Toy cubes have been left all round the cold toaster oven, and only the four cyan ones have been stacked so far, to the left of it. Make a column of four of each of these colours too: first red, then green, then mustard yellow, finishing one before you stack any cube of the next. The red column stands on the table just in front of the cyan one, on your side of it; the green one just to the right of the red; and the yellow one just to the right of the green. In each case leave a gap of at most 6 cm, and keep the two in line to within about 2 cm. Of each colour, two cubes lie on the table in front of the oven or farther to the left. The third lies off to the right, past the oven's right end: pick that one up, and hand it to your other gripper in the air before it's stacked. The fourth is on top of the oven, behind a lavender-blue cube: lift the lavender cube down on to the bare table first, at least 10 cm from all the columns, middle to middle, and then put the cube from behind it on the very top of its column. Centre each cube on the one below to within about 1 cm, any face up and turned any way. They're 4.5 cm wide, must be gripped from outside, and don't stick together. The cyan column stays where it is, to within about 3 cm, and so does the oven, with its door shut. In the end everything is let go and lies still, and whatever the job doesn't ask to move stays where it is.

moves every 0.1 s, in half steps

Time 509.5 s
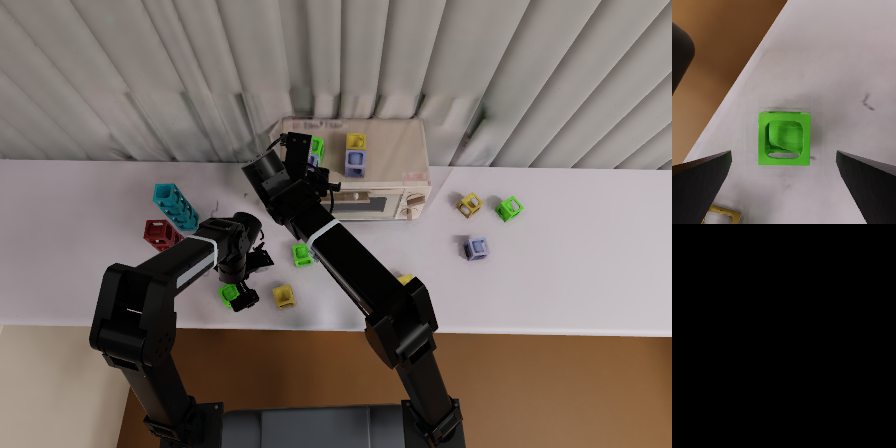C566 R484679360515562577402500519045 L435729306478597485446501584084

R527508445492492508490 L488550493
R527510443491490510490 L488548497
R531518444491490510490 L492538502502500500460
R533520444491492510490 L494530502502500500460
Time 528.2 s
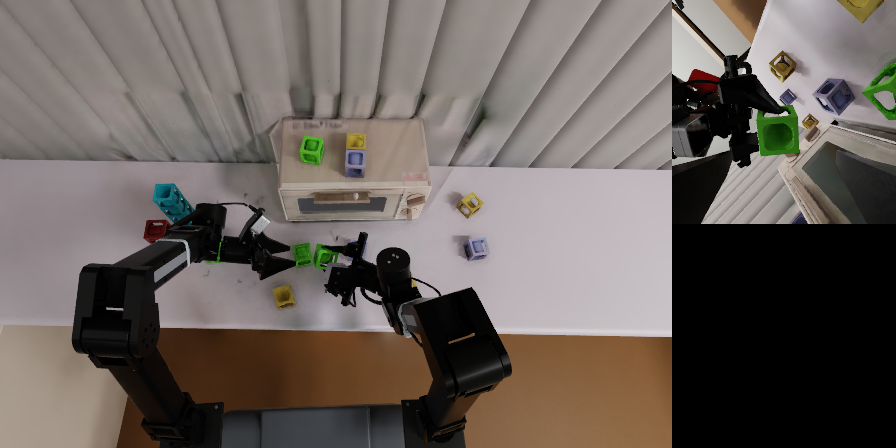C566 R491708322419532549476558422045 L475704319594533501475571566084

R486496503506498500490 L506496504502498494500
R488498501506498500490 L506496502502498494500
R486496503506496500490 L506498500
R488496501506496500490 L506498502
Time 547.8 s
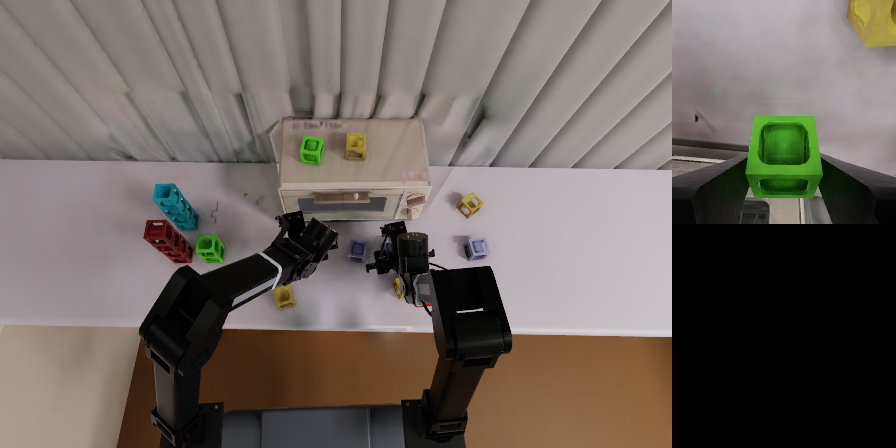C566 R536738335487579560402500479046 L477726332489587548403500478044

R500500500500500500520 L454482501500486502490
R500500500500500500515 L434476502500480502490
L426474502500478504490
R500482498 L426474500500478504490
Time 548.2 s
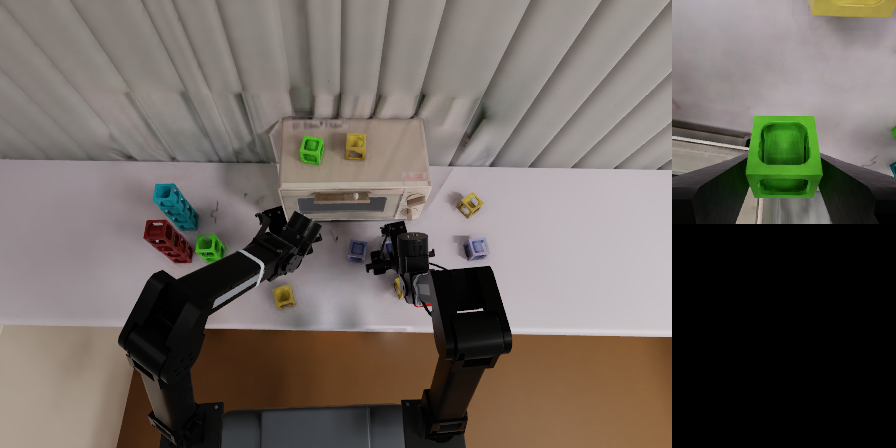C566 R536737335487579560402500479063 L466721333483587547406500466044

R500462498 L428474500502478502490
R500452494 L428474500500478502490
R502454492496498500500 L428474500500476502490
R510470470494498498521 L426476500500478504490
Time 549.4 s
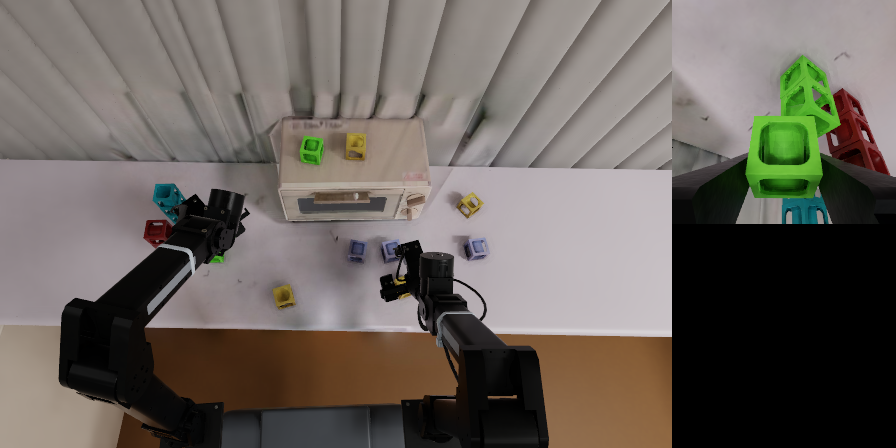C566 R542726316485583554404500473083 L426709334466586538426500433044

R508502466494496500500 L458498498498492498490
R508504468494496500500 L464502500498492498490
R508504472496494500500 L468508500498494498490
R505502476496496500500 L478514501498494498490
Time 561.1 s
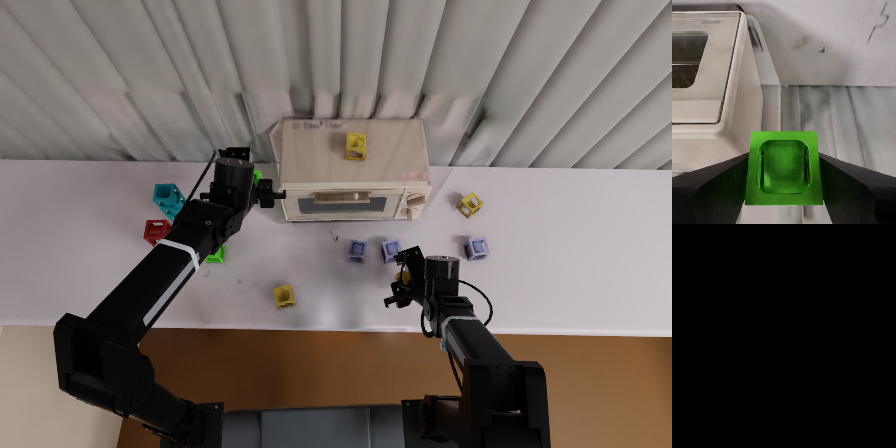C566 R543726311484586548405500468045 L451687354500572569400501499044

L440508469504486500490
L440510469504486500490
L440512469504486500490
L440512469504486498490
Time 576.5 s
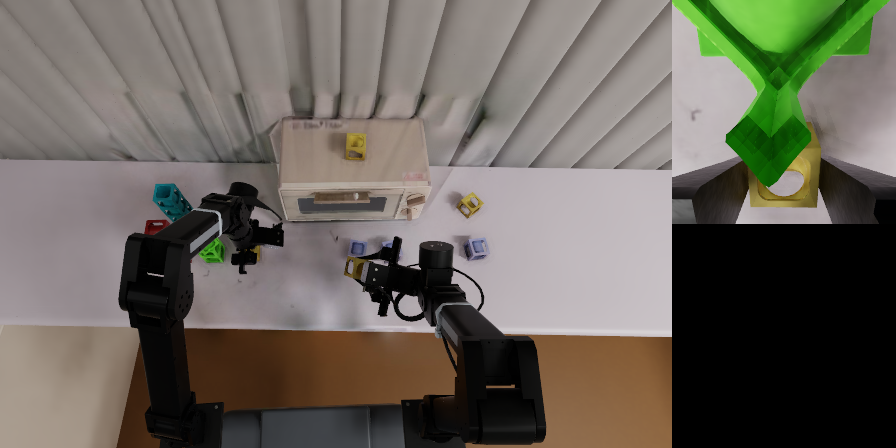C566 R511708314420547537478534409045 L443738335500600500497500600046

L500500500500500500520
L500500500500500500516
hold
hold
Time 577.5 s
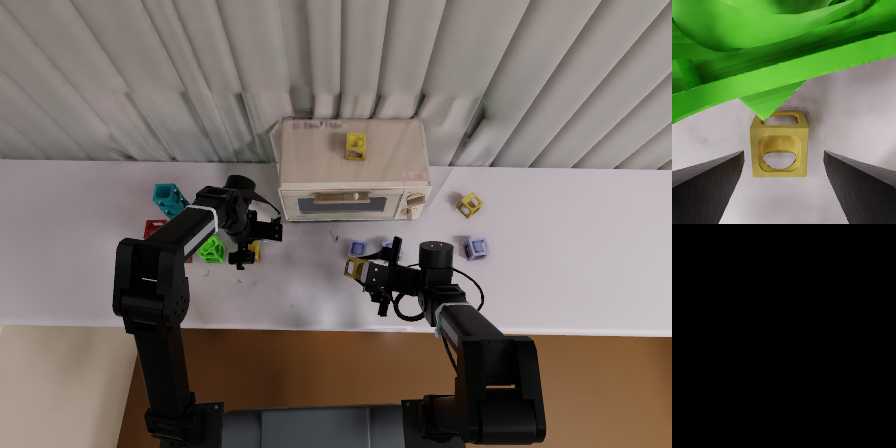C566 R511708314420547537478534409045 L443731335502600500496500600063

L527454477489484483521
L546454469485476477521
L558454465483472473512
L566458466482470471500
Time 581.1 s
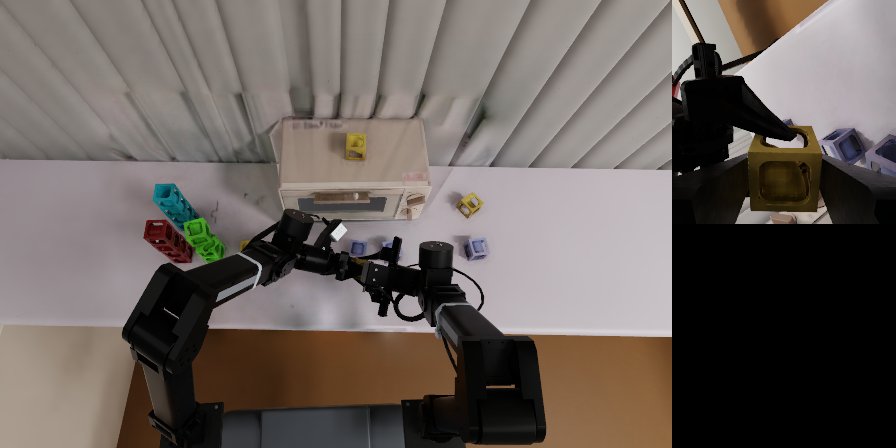C566 R511708314420547537478534409045 L514709312589546494460583538045

L502500508504498502481
L502500508504498502481
L502502508504498502481
L502502508
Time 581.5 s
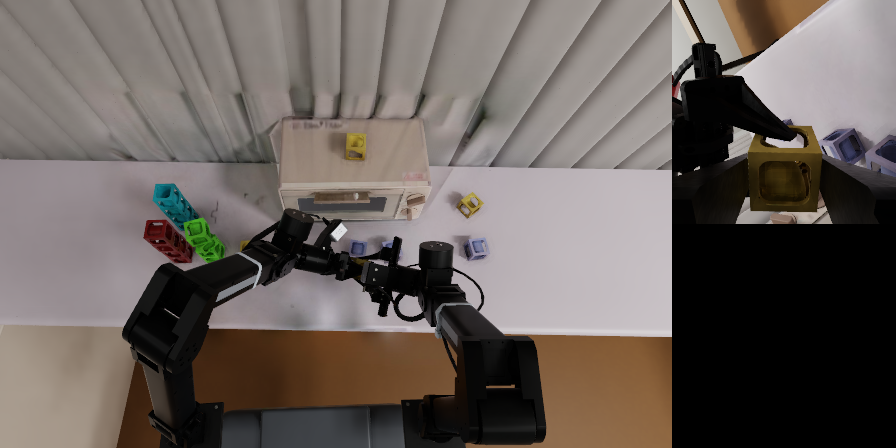C566 R511708314420547537478534409045 L514709312589546494460583538044

L502500508
L502500506
L502500506
L502502506
L502502504
L500502504
L500502504
hold
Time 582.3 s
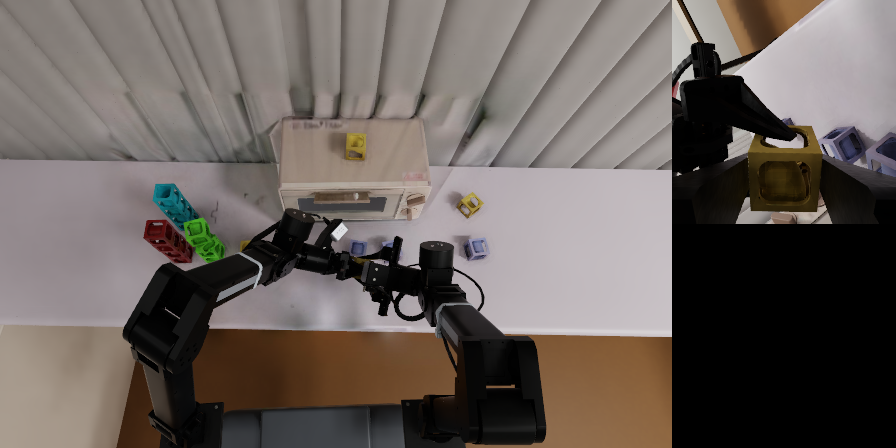C566 R511708314420547538478535409045 L514709313589546495459583539044

hold
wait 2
R496498498500498502520
R496500498500498502520
R498500498500498502515
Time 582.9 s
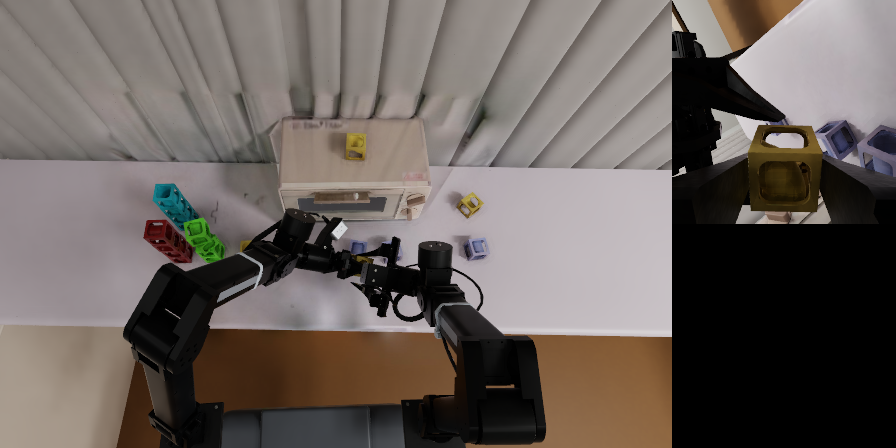C566 R510708313418546535479534408062 L514710314587549499456580540044

R508504506 L501492490496504494490
R508504506 L501492488496504494490
R508504506 L503492490496504494490
R508502506 L500494492496504498490
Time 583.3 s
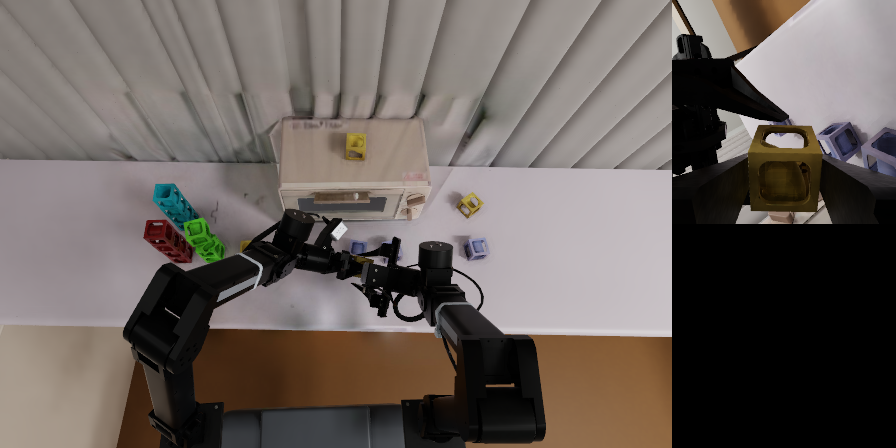C566 R510708313418546535479533408063 L514709314588547497458581540044

R526492497502504496500 L500496496
R545482486502504496500
R551474479
R547474477498500500500
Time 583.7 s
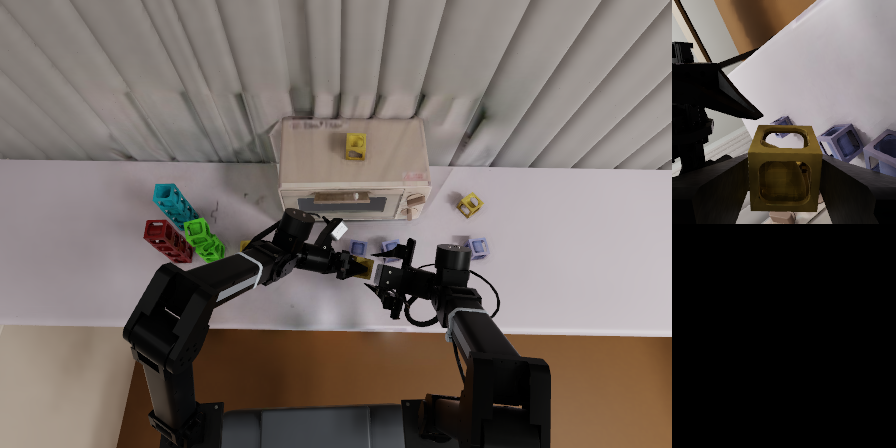C566 R519705312421547539476535409063 L514709313588547496459582540044

R546488499494504500521 L482502497506508506490
R549502519490508497521 L462502494513514513490
R552512535490510497512 L444504497519520519490
R554514541490510495500 L436506500523522523490
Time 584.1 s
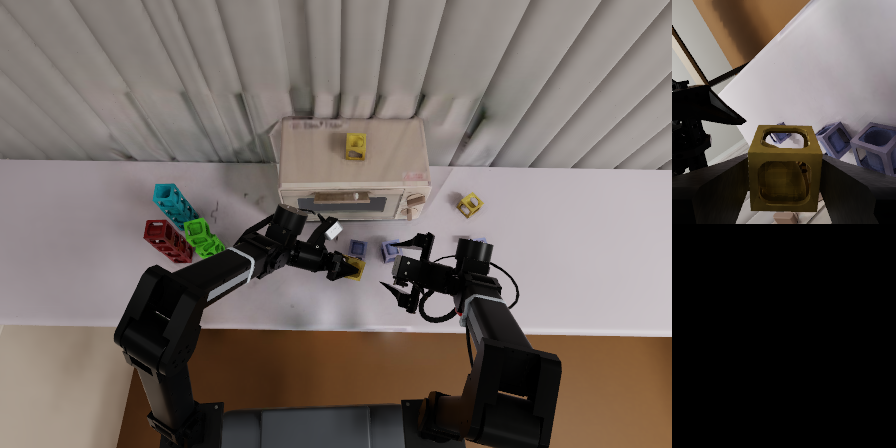C566 R527704315423550540472531409083 L509708313585552493457577548044

R554518543488512495500 L432510502523524527490
R554518543488514495500 L430512502523524527490
R554518543486516495500 L432514502521526527490
R556516543486518495500 L432514504521526527490
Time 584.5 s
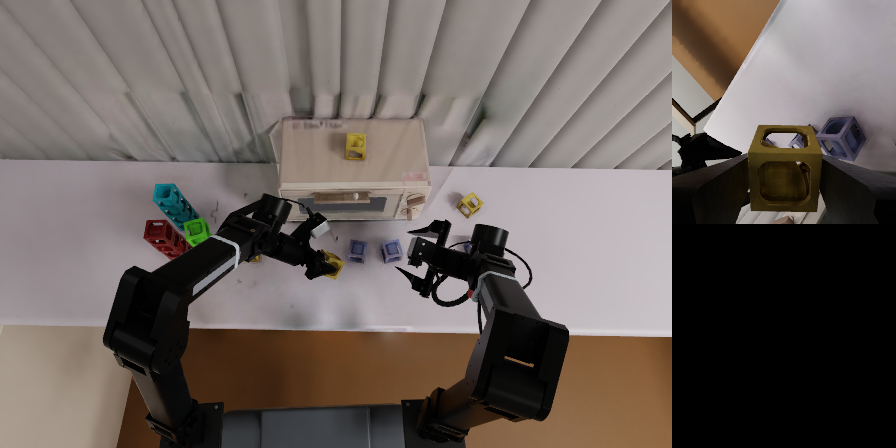C566 R538707325429555544466527410083 L496709315575565490454562564044

R556518543484518495500 L434512506519526527490
R556518543484518495500 L434516506516526529490
R556518541482520495500 L433516508516528529490
R556518541482520495500 L431516510514528529490
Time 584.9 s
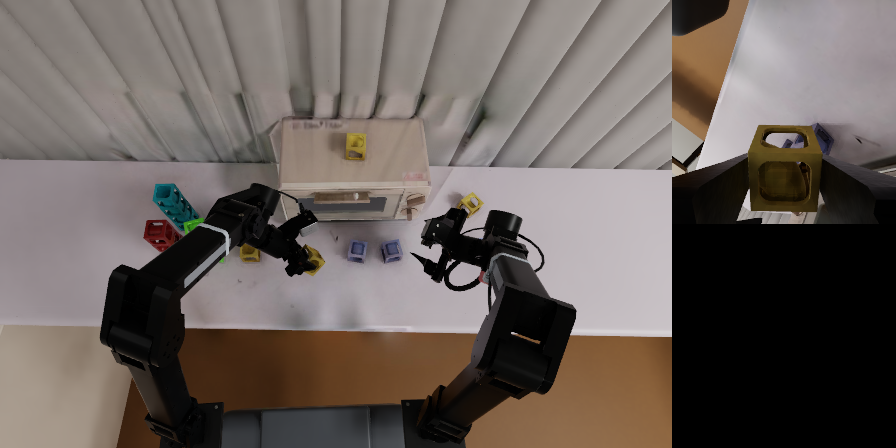C566 R550711335437562547455520413083 L483711318560579489458543580044

R556520543482520495500 L431516512514526529490
R556520543484520495500 L429516512514526529490
R556518541484520495500 L429518514512526529490
R556518541484520495500 L431518516510526529490
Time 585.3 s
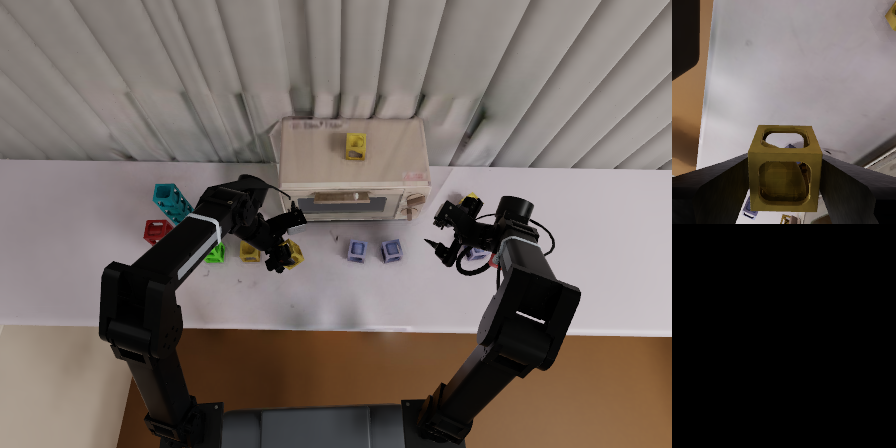C566 R560714343445568549446515417083 L471713323544589490464527589044

R556520541482518497500 L433518516510526529490
R556522541482518497500 L433518516511524527490
R556522541484518497500 L433518518509524527490
R554522541486518497500 L433520518507522526490
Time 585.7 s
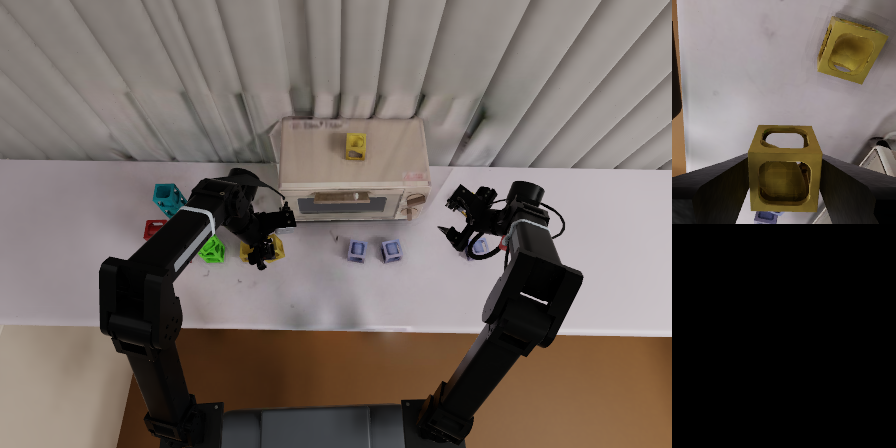C566 R571717352452574548437509423083 L459715328528596493475514596044

R554522539486518497500 L439520517507520524490
R552524539486516497500 L445518515505520522490
R546524535486516497500 L451518515505518520490
R540524530486514497500 L457518512503516520490
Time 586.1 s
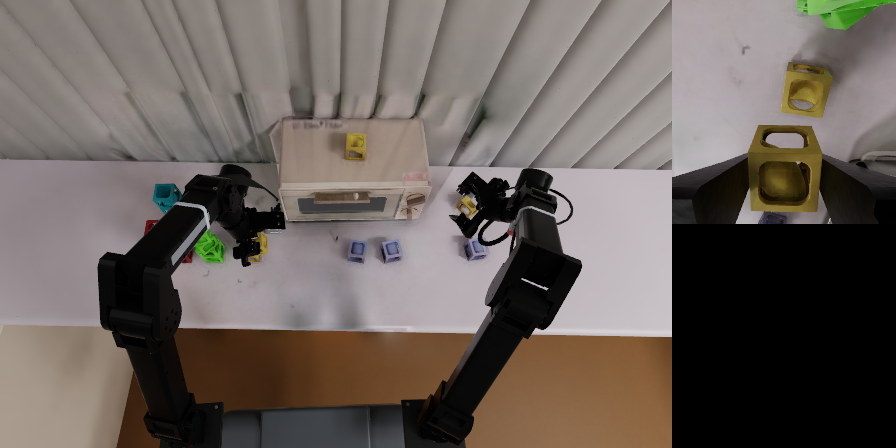C566 R580720360459578547430506428083 L450718332515599496485506599044

R535522524486512497500 L463518510503514518490
R533522522488512499500 L467516510503514516490
R527522518488512499500 L471518510503512516490
R525520515490512499500 L474520507503512516490
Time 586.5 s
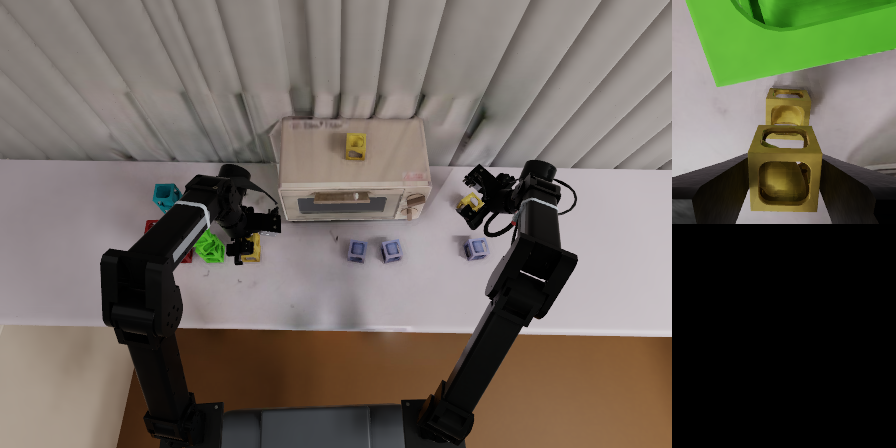C566 R586723364463581545426504432083 L445720334506600499492502600044

R521518511490512499500 L482522503501510514490
R517518511490510499500 L488522499499508510490
R512514505492506500500 L494518496498504506490
R508514502494506500500 L496516494
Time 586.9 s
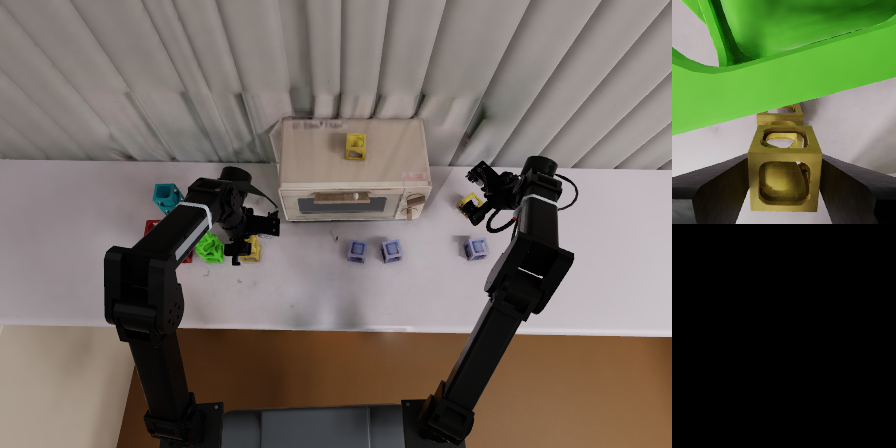C566 R589725367466584543423502437083 L443723335501600501497499600044

R510514505494506500500 L498516494
R508512506494506500500 L498516492
R508512504494506500500 L498516492
R508514504494506500500 L498516492
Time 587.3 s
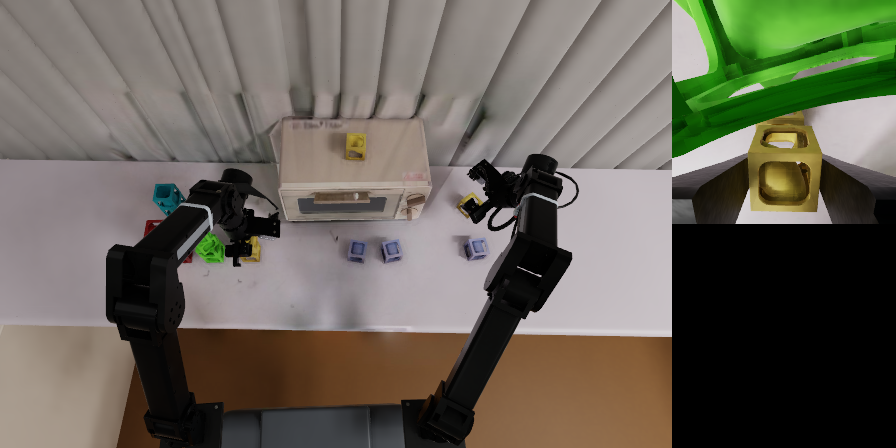C566 R591726368468585543421501439083 L443725335501600501497499600044

R508514504494506500500 L498516494
R506514504492506500500 L498516494
R502512502494504500500 L498512492
R498510500 L498508492
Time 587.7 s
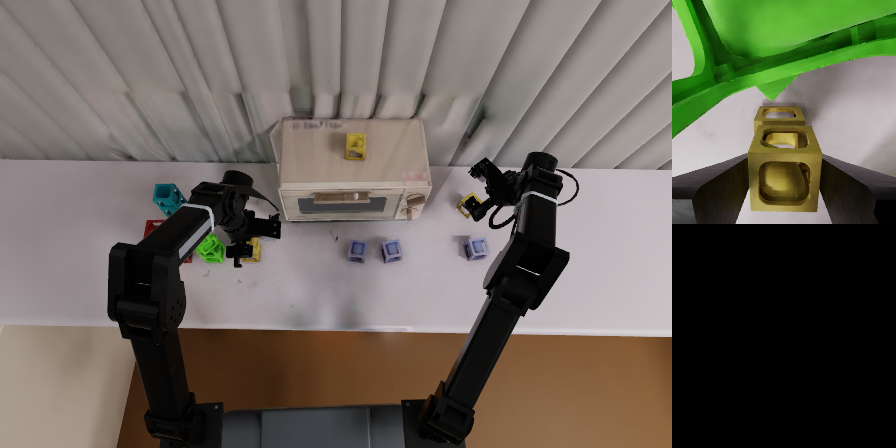C566 R592727369470586541419500441083 L443727335501600501497499600044

R498508498 L498506492
R498508498 L498504494
R498508500 L498504492
R498508500 L498504492
R498506500 L498504492
L498504494
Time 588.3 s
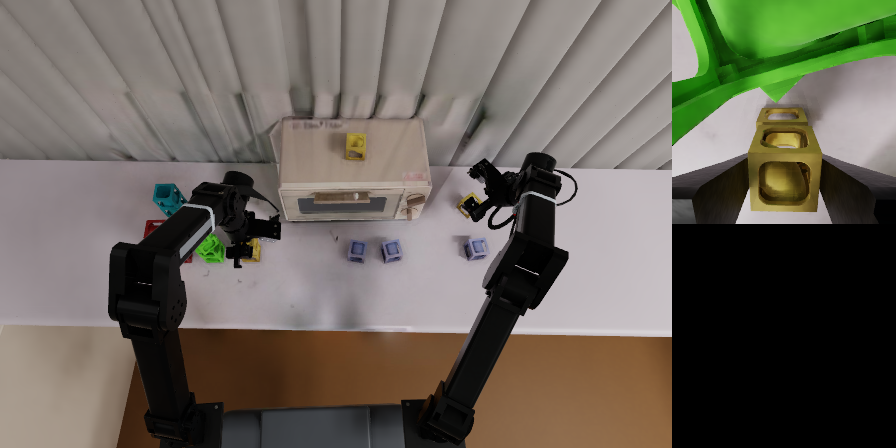C566 R592728369470586540419499441083 L442727335500600500497500600044

hold
hold
hold
hold
R500520500 L500500500500498500520
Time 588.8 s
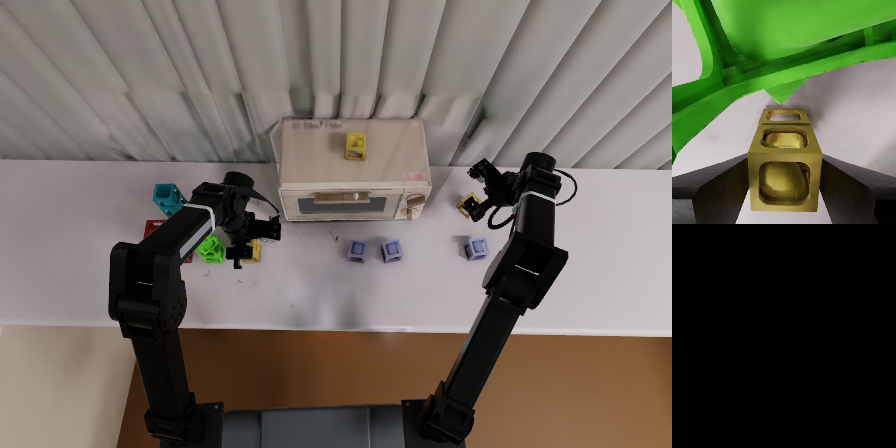C566 R592728369470586541419500441083 L442727335500600500497500600046

R500538500 L500500500500498500520
R500550500 L500500500500500500516
R500550500
R502538502502500500460 L500494502
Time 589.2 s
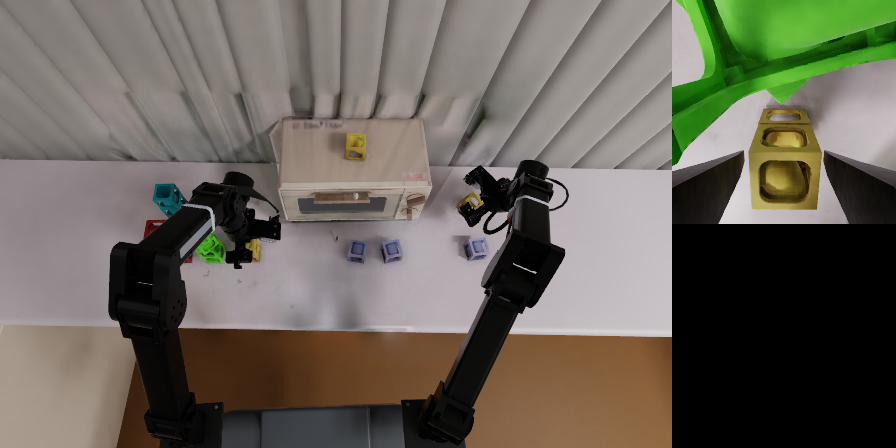C566 R592736369470587540419499441077 L442727335500600499497501600063

R502532502502500500460 L500488502
R500518500500500500460 L500482502
R500506500500500500474 L500478502
R500502498500500500481 L500472502
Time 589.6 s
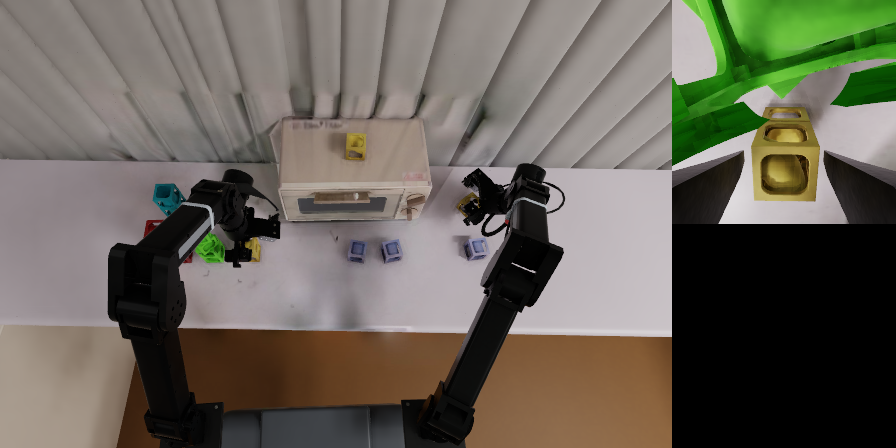C566 R592739369470586540419499441045 L442725334500600499497501600063

R500504498500500500481 L502470502
R500502500500500500481 L502470502
L500470502
R500482498 L500472502
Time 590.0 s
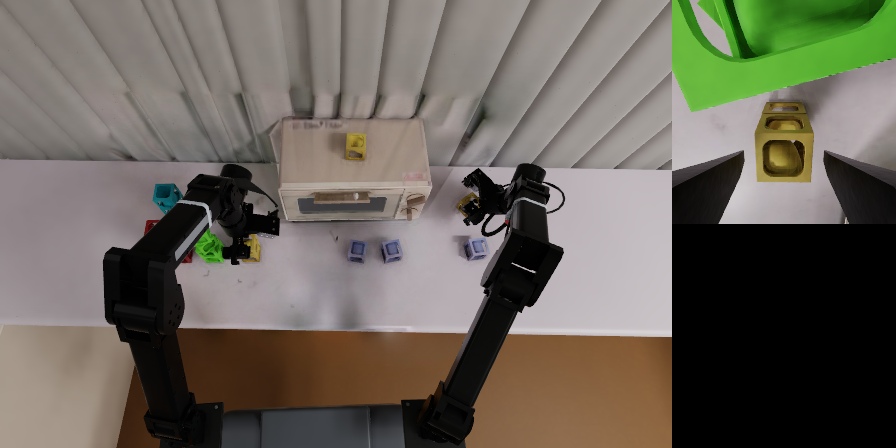C566 R592739369470586541419499441045 L442721335500600499497501600063

R500466498 L500476500
R500456498 L500480500
R502454504 L500484502
R502460504 L500486502
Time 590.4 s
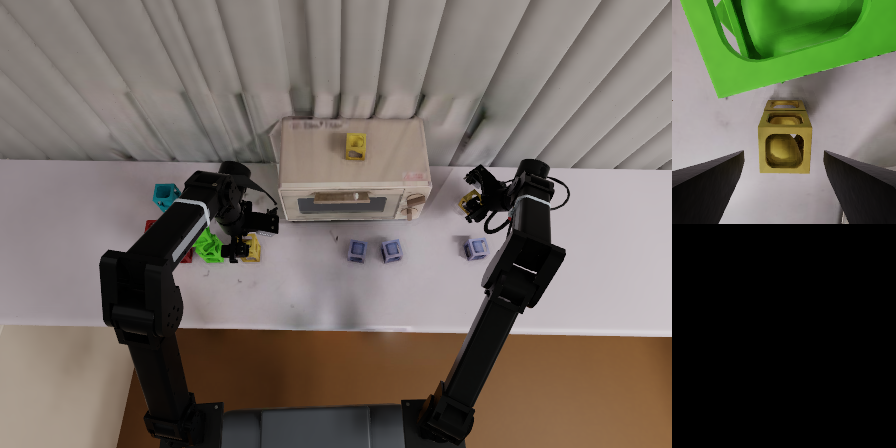C566 R592734369470587540419499441045 L442718335500600499497501600063

R502468502 L500488502
R502472500 L500488502
R502472502 L500490504
R502470502 L500490502
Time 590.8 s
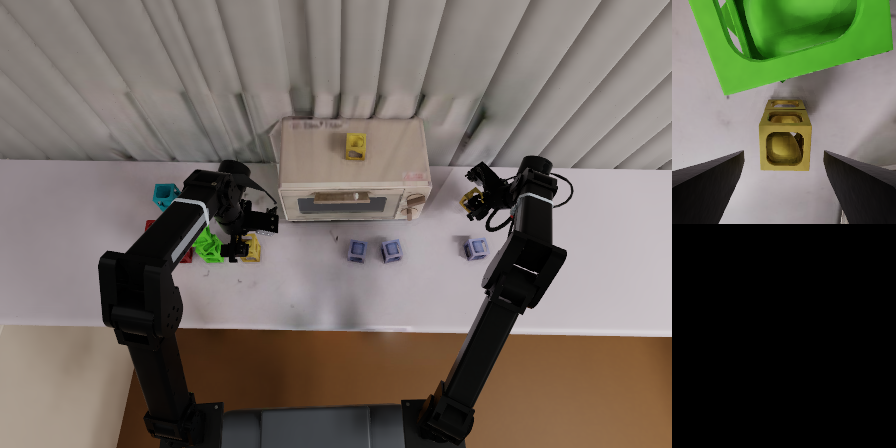C566 R592731368470587539419498442045 L442717334500600499497501600063

R502470502 L500490502
R502474502 L500490502
R504480502 L500492502
R504486502 L502492504
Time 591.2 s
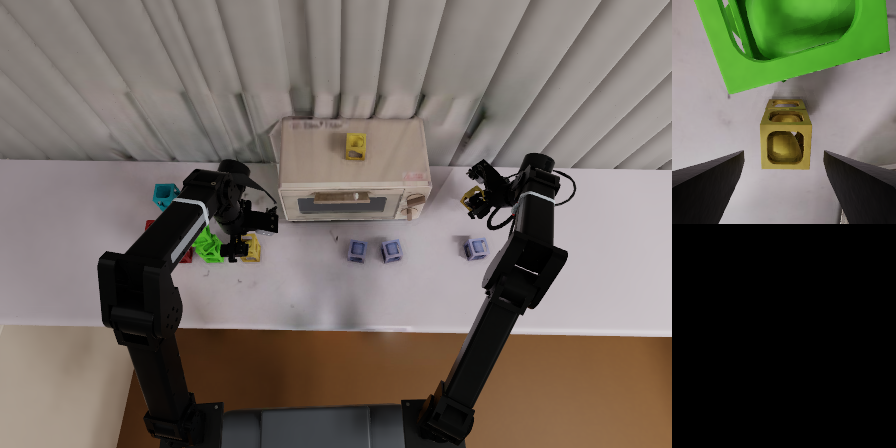C566 R592728368470587539419498442045 L442716334500600499497501600063

R504488502 L500494504
R502488502 L500494502
R502488502 L500496502
R502490502
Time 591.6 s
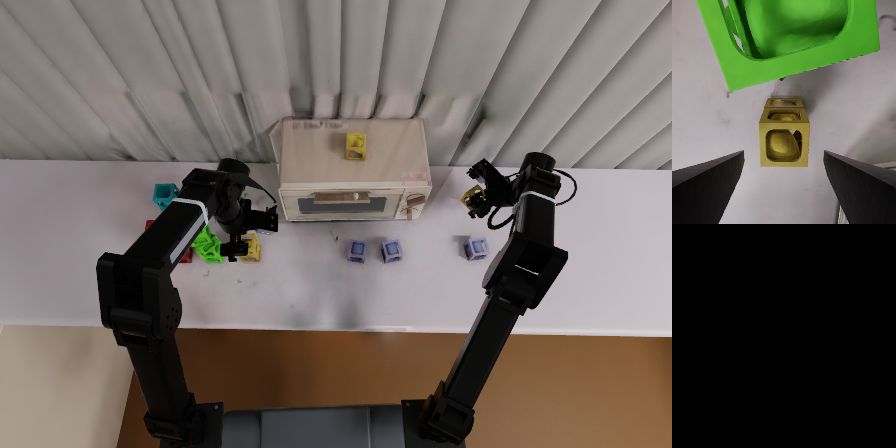C566 R592728369470587540419499442045 L442715335500600499497501600063

R502494502
hold
hold
hold
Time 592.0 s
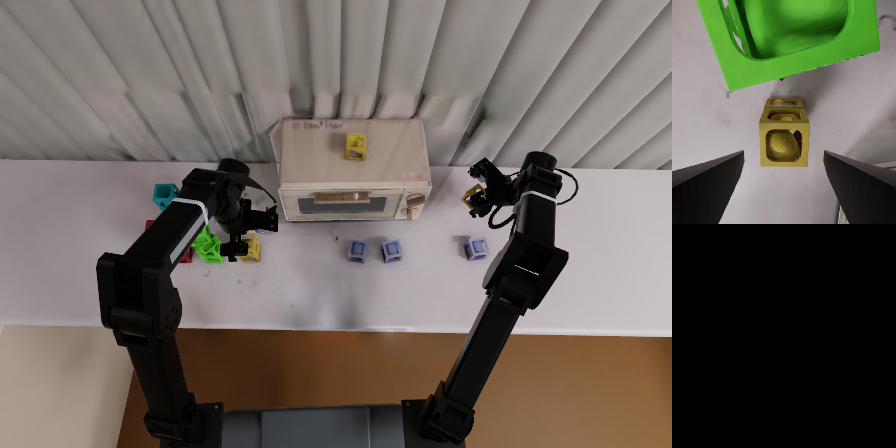C566 R592727369470587540419499442045 L442715335500600499497501600063

hold
R485494483504496502490 L514492495496494494521
R470488464508490502490 L529486490493488488521
R458480456512486505490 L545480482489482481512
